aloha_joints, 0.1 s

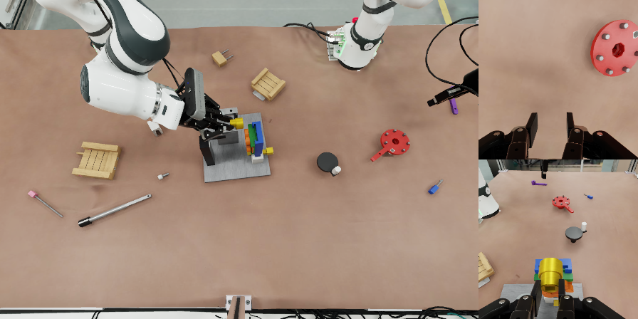R joints 20 15 17 -110 59 135 -100, 486 -15 297, -10 76 -64, 99 12 -1, 24. L joints -39 -22 77 -148 13 127 6, 318 718 135, -8 -30 -95, 35 -90 26, 38. Camera 827 30 932, -34 -2 -94, 0 100 -2
[-0.680, -0.380, 1.344, -2.576, 0.226, 2.216, 0.105, 0.43, 0.342, 0.264, 0.304, -1.917, 1.034, 2.353, -1.750, 0.26]

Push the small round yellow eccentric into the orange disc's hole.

[-0.745, -0.284, 1.450, -2.534, 0.262, 2.237, 0.244, 0.43, 0.342, 0.264, 0.304, -1.917, 1.034, 2.353, -1.750, 0.00]
